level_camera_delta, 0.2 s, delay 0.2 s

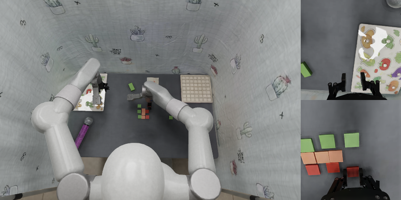R 7 1211 421, 0 100 -1, 1 1 100, 23. L -293 1080 480, 0 100 0, -99 0 -13, 31. Camera 1223, 1 93 36, 100 -1 0

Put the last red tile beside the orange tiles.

R490499502501500500489 L500500500500500500499
